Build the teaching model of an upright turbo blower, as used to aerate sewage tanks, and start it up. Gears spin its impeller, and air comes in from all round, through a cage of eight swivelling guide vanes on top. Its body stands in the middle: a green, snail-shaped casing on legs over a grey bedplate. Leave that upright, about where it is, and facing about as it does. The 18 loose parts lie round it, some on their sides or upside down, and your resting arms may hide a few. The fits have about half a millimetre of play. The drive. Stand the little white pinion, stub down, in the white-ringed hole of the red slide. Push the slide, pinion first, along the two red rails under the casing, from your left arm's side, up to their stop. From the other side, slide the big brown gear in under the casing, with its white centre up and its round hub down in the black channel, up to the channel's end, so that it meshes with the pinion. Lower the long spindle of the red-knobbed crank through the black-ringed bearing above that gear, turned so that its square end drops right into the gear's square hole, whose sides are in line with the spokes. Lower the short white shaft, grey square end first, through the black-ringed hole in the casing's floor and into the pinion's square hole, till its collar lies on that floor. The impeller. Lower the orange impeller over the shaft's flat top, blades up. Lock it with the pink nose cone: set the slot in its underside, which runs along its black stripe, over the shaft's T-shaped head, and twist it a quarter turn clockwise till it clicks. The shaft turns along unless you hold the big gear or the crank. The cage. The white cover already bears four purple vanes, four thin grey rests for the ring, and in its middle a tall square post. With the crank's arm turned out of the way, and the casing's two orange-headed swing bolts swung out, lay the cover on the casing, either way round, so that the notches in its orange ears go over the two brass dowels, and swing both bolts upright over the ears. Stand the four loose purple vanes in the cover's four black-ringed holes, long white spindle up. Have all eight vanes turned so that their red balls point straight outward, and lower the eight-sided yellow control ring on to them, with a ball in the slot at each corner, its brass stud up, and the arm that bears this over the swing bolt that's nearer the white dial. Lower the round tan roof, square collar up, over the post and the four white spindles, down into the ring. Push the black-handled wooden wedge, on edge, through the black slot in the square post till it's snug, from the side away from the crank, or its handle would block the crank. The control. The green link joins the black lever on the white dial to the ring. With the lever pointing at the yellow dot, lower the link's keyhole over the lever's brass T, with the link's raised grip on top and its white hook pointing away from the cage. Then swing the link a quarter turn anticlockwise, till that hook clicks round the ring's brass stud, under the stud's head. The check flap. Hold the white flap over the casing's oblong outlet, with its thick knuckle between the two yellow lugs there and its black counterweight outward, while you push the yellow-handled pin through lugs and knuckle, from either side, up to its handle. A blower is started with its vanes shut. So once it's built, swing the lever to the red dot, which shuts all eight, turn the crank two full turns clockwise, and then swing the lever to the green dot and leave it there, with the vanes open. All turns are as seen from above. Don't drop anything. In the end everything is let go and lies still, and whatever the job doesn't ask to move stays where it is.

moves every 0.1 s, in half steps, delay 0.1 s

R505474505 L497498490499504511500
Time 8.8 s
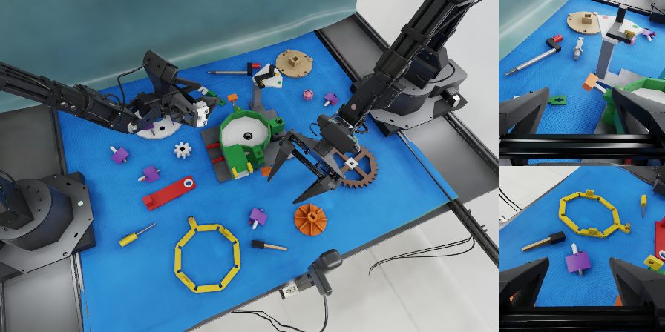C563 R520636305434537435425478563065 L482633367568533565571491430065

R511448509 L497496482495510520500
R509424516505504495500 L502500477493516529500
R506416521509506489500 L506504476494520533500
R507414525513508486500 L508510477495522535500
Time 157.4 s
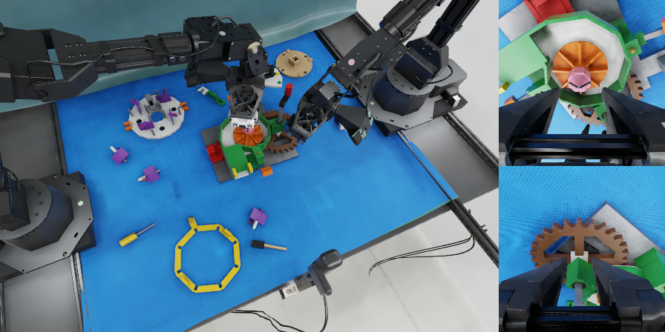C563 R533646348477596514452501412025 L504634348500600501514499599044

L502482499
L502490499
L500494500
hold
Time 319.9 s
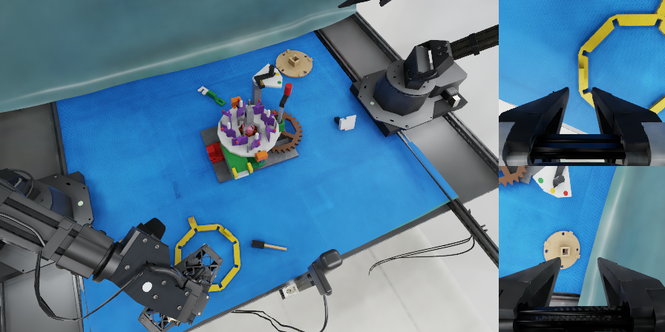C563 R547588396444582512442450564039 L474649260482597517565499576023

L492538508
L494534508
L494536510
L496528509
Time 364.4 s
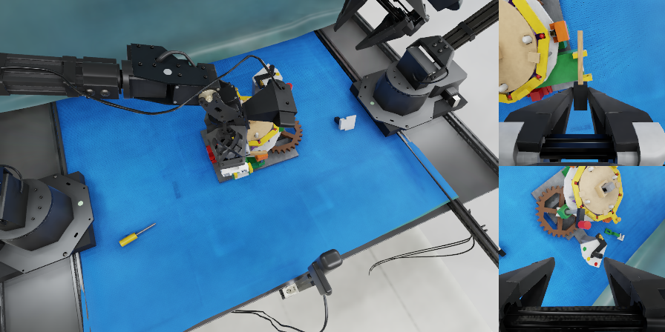C563 R549588362445582482417450525052 L498624319520598504517501401013

L453474569502482506490
L450478566502482506490
L451480563501482504490
L455496554501484504490
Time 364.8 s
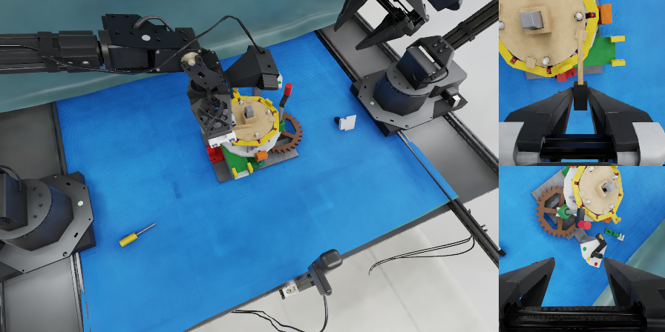C563 R549588362445582482417450525052 L491619330518598507528502404013

L458514543500486506490
L463524531500490506490
L472522520499494504490
L482526511
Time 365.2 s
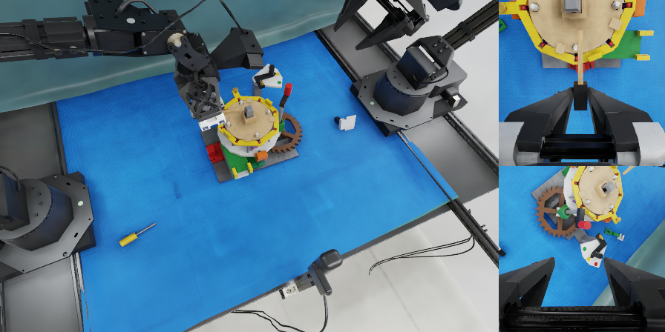C563 R549588362445582482417450525052 L485618337516598509535503406013

L491532505
L494536502
L492534502
L492534502498500507490
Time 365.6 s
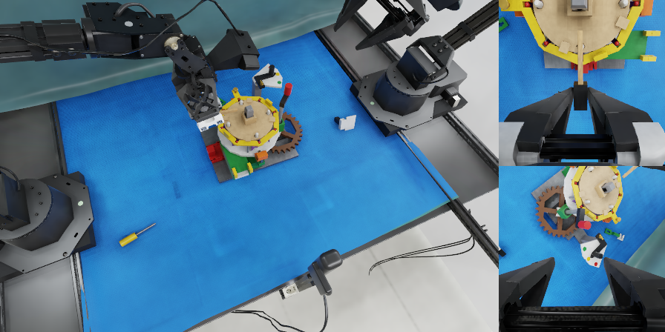C563 R549588362445582482417450525052 L484620338517598510536503407013

L492536502498500507490
L492542502498500507490
L492540500498500507490
L492534500498500507490
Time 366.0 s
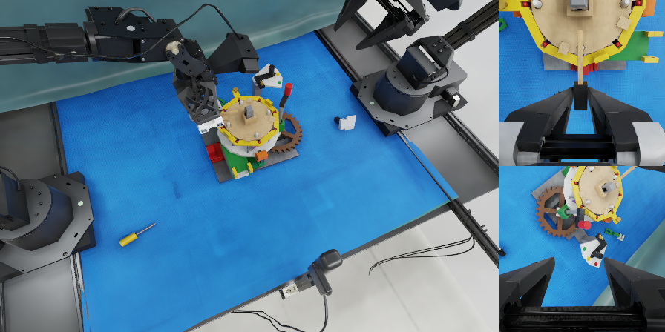C563 R549588362445582482417450525052 L485622338518598510536503407013

L492528502498500507490
L492528500498500507490
L492528500498500507490
L494526502498500507490
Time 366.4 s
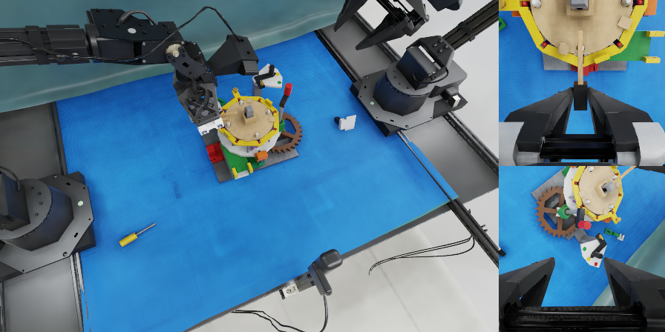C563 R549588362445582482417450525052 L484623338517598510536503407013

L494518502
L496512501
L496506501
hold
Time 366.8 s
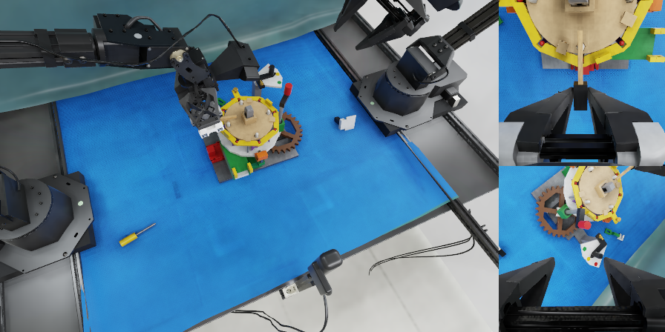C563 R549588362445582482417450525052 L484625338515598509535503407013

hold
hold
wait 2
L507504502
L513506503499500498490
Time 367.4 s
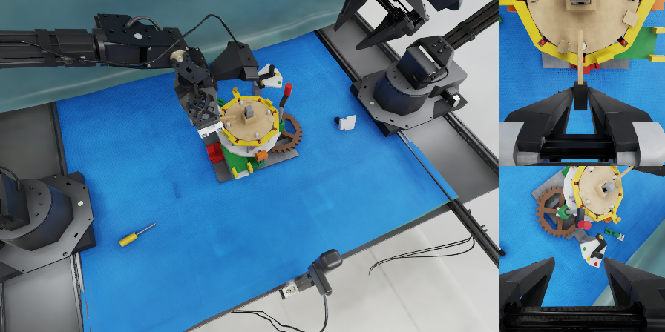C563 R549588362445582482417450525052 L484626338514599509536503407013

L518504503
L521502507
L525498508503500495490
L525498508
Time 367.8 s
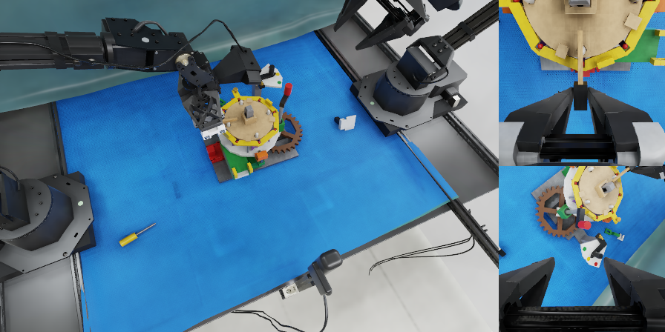C563 R549588362445582482417450525052 L485628339513599508536503407013

L522496506
L518494503
L513494501
L512492499
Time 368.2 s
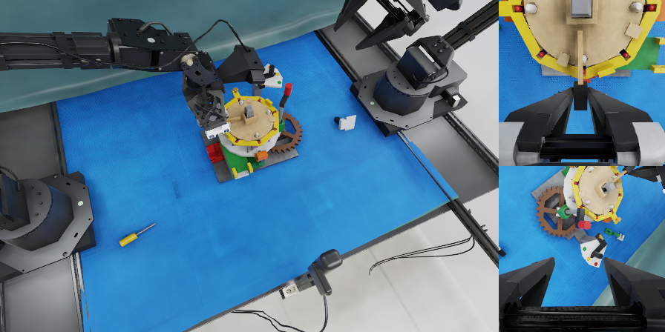C563 R549588362445582482417450525052 L486629340514599509536503407013

L512492499
L509494502
L506494500
L506496498
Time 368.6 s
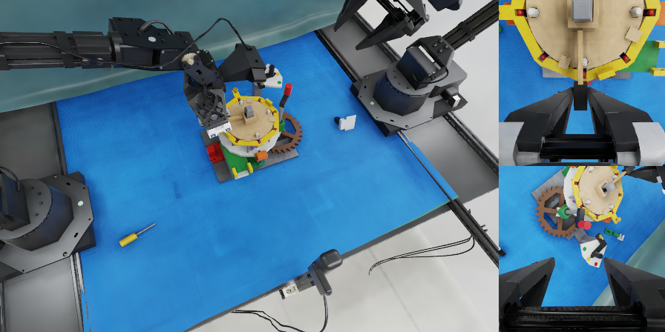C563 R549588362445582482417450525052 L487628340515598509536503407013

L503498497
hold
hold
hold
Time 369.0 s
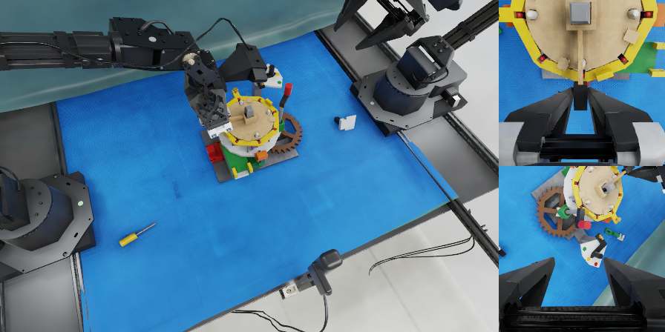C563 R549588362445582482417450525052 L488628340515598509536503407013

hold
L502500501
L507500502
L509500504
L516500504
L516500504
L511500503
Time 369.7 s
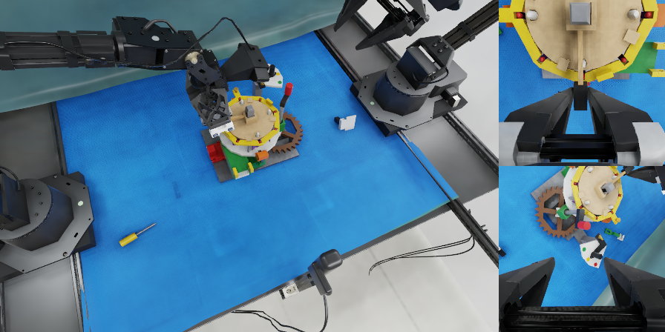C563 R549588362445582482417450525052 L488628340514599509536503407013

L507500502
L507500502
L507500502
L507500502
L507500502
L507500502
L507500502
L507500502
L507498502
L507498502
L507498502
L507498502
L499500498
L491500496500500500490
L491500496
L489498497
L484496494
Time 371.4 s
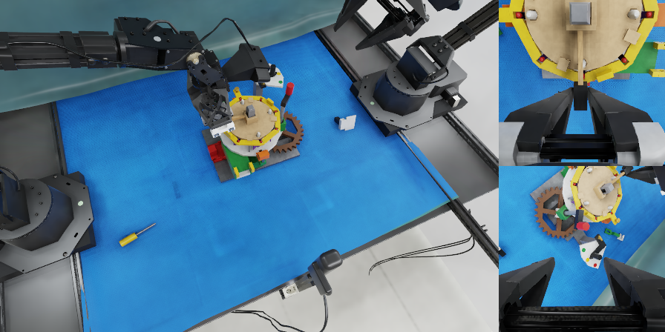C563 R549588362445582482417450525052 L489629340514599509536503407013

L491494496
L498496501
L505496503
L507496504
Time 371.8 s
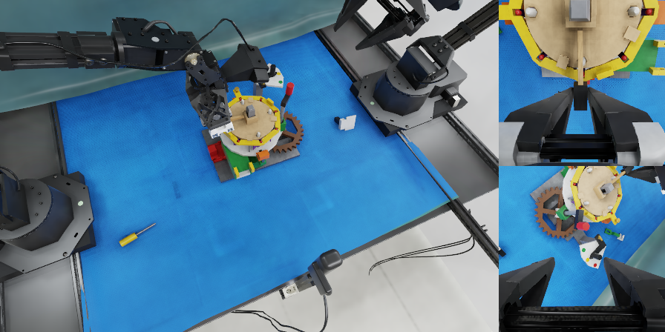C563 R549588362445582482417450525052 L488628340514599509536503407013

L505498503
hold
hold
hold
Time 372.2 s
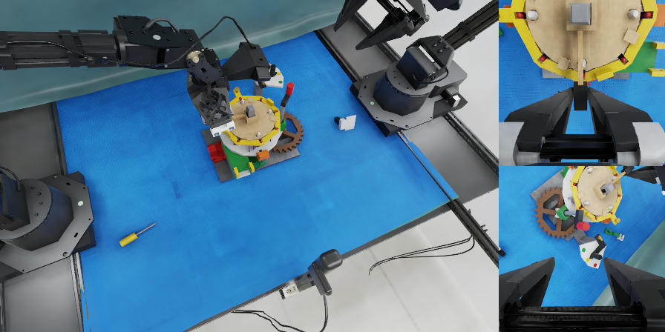C563 R549588362445582482417450525052 L489628340514599509536503407013

L504500501498498499490
L508500500
L511502503
L516502504
L513500503
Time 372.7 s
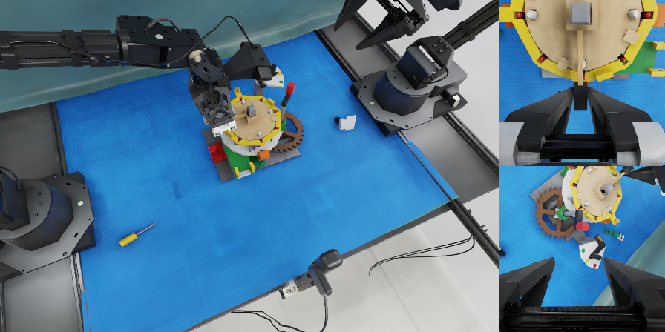C563 R549588362445582482417450525052 L489628340514599508537503407013

L509498504
L505498503
L505498505
L505498503
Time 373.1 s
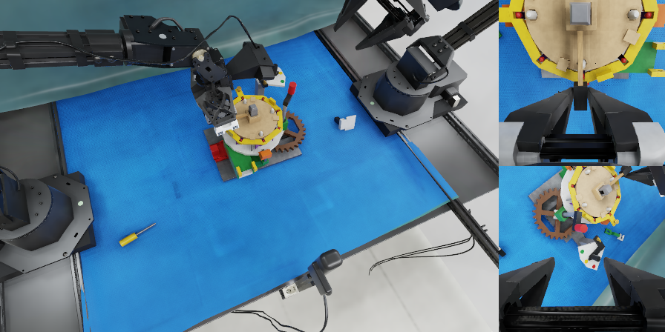C563 R549588362445582482417450525052 L490628341514599508537502407013

L505498503
L506498500
L508498498
L508496500
L508498498
L506498498
L508498500
L506498500
L507498502
L506496500
L506496500
L505496503
L505496503
L505496503
L505496503
L504498501
L504498501
L505496503
L505496503
L504498501
L504498501
L505496503
L498498499
L491500496500500500490
L491500496
L486498495496500501490
L484496496495500504490
L491496496495500504490
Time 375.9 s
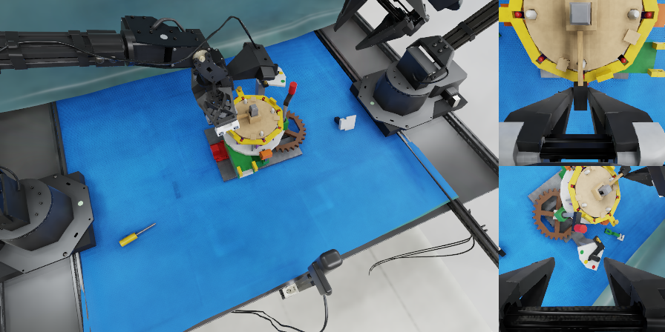C563 R549588362445582482417450525052 L490629340513599507537502407013

L501494502
L508494506
L504500505
L497502503
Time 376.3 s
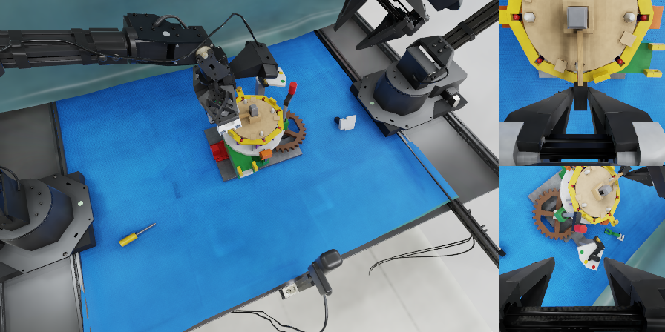C563 R549588362445582482417450525052 L491628340513599506537501407013

L494502502
L492502500
L492500500
L494502500
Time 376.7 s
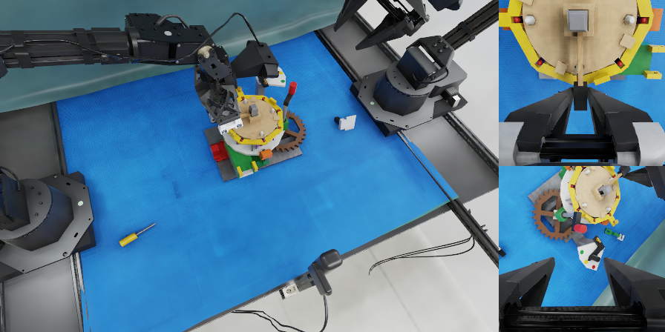C563 R549588362445582482417450525052 L492628341513599506537501407013

L494502500
L494502502
L496502501
L496502501
L496502501
L496502501
hold
hold
L497500503
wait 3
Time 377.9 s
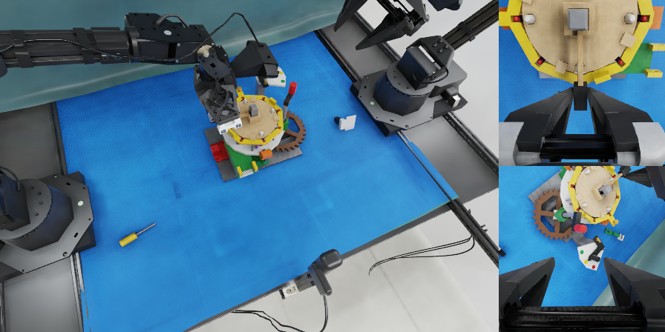C563 R549588362445582482417450525052 L491628341513599505537500407013

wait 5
L504498501
L507498502500498500490
L511498501
L515498502
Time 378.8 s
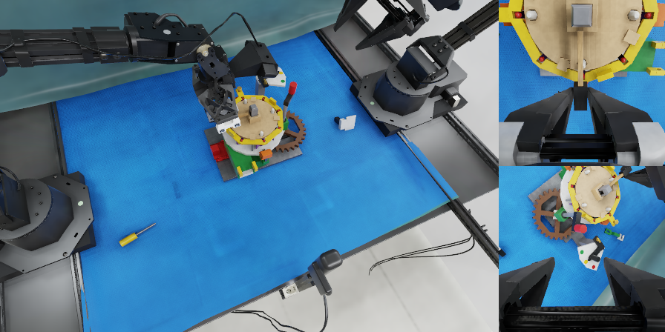C563 R549588362445582482417450525052 L490628341512599505537500407013

L515498502
L515498502
L513498503
L513498503
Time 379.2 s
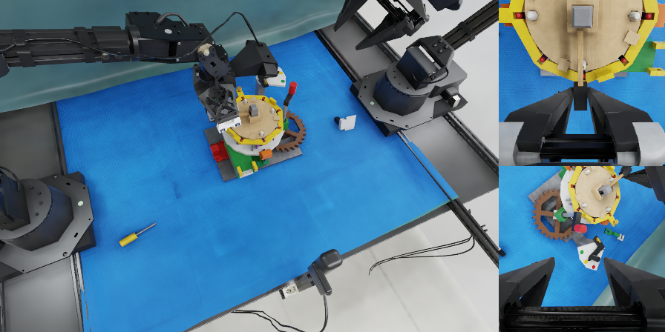C563 R549588362445582482417450525052 L491628341511599505537500407013

L513498503
L513500503
L512500499
L509500495498502499490
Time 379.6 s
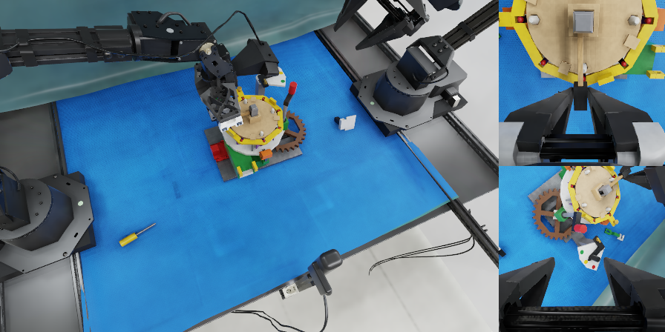C563 R549588362445582482417450525052 L492628342512599505538500407013

L509498495
L510498497
L510498497
L510500497
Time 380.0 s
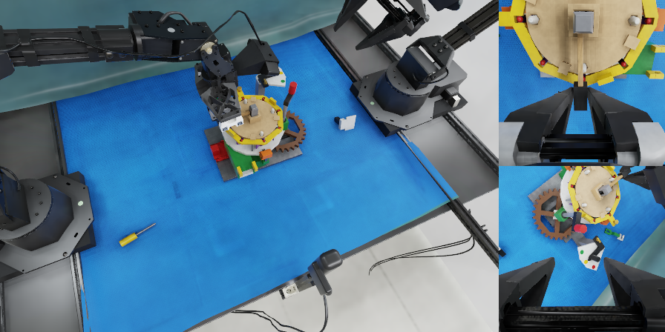C563 R549588362445582482417450525052 L492628342511599504538500408013

L508498498
L508498500501502498490
L508498500
L508498500
L508498500
L508498500
L508498500
L508498500
L508498500
L508498500
L508498500
L508498500
L508498500
L508498500
L506498500
L495498497
L486500495500500500490
L486500494
L481498491499502504490
L477496485500502508490
L477496485500502508490
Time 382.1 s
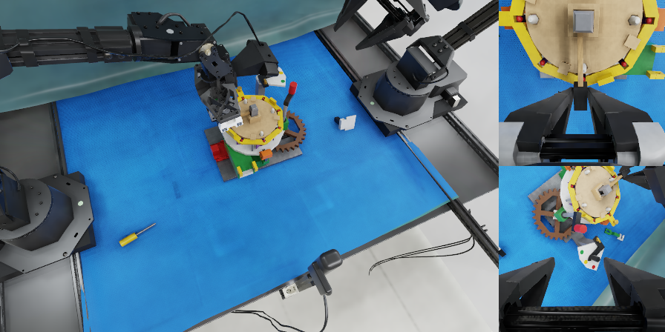C563 R549588362445582482417450525052 L491628342511599505538500407013

L489496491500502506490
L500496494
L507494496
L510496497
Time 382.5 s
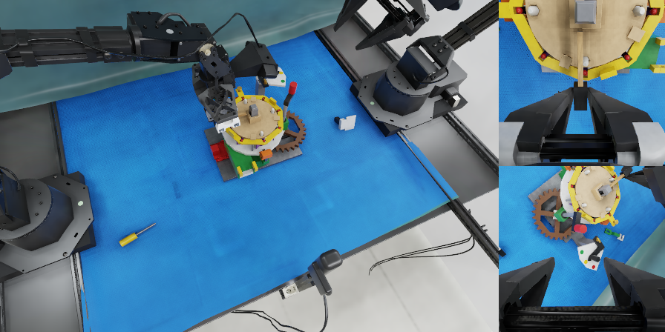C563 R549588362445582482417450525052 L490628342509600504537501407013

L505498496
L503498495
L500498494
L500500492
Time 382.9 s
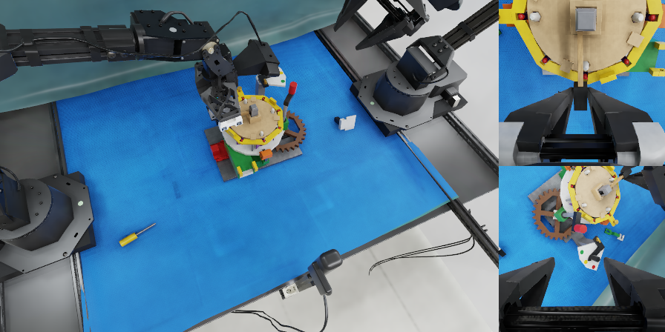C563 R549588362445582482417450525052 L491628342509600504537501407013

L500498492
L500498492
L500498494
hold
hold
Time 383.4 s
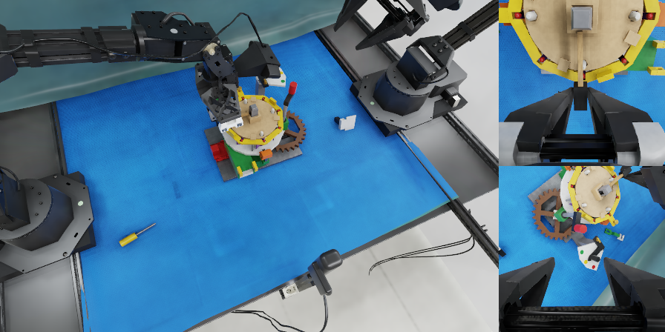C563 R549588362445582482417450525052 L491628341508600504537501407013

hold
hold
L500500500
L501498502498498499490
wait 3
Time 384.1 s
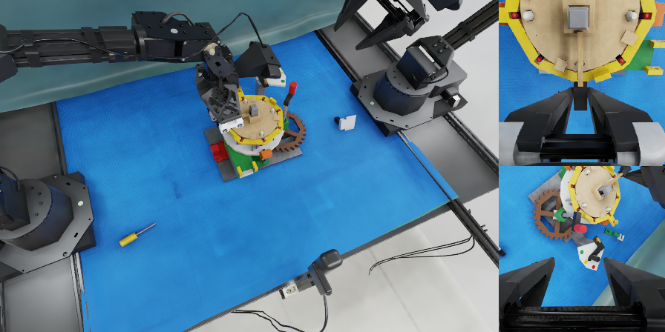C563 R549588362445582482417450525052 L491628341508600503537500407013

hold
hold
hold
hold
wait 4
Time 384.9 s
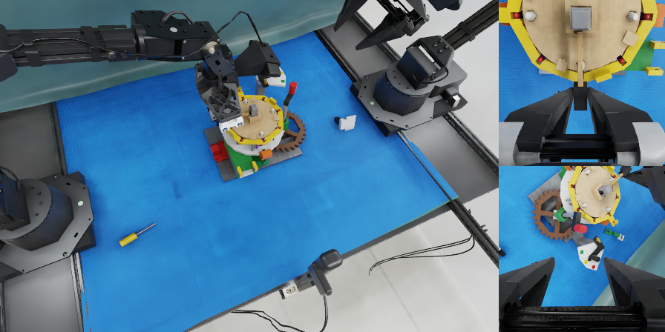C563 R549588362445582482417450525052 L491627341508600503538500407013

hold
hold
L500502500
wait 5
L502502501501502502490
L504502501
L509502502
L511502503
L509502502
L506502500
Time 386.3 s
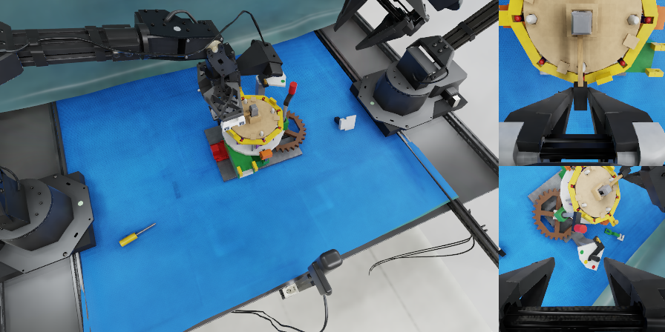C563 R549588362445582482417450525052 L492628341507600503538500407013

L508502500
L508502500
L508500500
L508502500
L508502500
L507500502
L506500500
L506500500
L506500500
L506500500
L506500500
L506500500
L505500503
L502500501
L499500498
hold
L499500496
L499500496
L499500496
L499500496
L499500496
L499500496
L499500496
L499500496
L499500496
L499500496
L499500496
L499500496
L499500496
hold
L499500496
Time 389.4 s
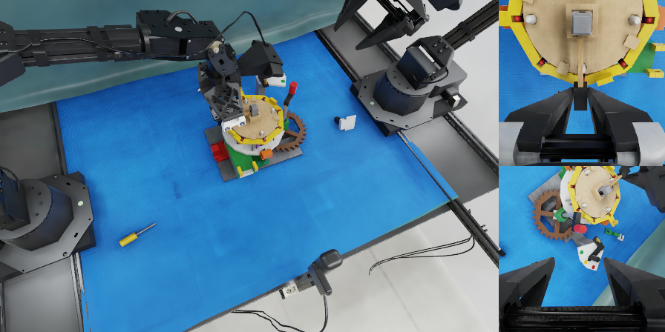C563 R549588362445582482417450525052 L492628342507600503538500407013

L499500498500504500490
L500500500
hold
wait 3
L499500498
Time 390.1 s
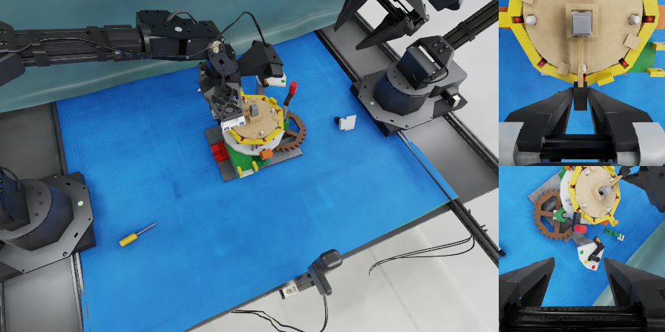C563 R549588362445582482417450525052 L492628342507600503536500407013

L497500497499502502490
L497500497
L496500495
L496500495
L496500495
L496500495
L496500495
L496500495
